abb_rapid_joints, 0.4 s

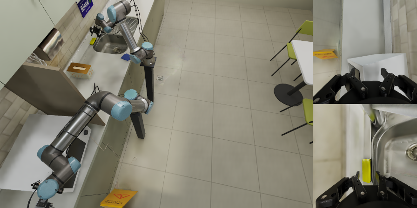R joints 59 -59 103 -162 -73 -118, 714 -497 82, 53 1 -85, -85 -1 -53, 58. L joints 160 -55 61 -113 -117 155, 259 1057 282, 51 9 -85, 86 0 51, 88. Camera -353 928 1293, 10 -47 -87, -98 -21 0
T_ROB_R: MoveAbsJ [58.5,-59.0,103.0,-162.0,-73.2,-118.0], vmax, fine, tool0;
T_ROB_R: g_MoveTo 58.3;
T_ROB_L: MoveAbsJ [160.1,-55.3,61.2,-112.5,-116.8,155.0], vmax, fine, tool0;
T_ROB_L: g_MoveTo 87.6;

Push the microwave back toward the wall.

T_ROB_R: g_MoveTo 58.2;
T_ROB_L: MoveAbsJ [162.4,-57.0,63.3,-111.8,-117.5,157.3], vmax, fine, tool0;
